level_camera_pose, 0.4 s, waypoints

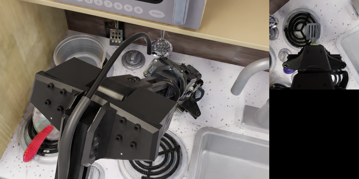R 83 586 369, 8 93 35, 68 21 -70, 19. Camera 648, 0 83 56, 100 0 0
R521647342508593535568521430019

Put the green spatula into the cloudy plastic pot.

R492636356505587549594513468003
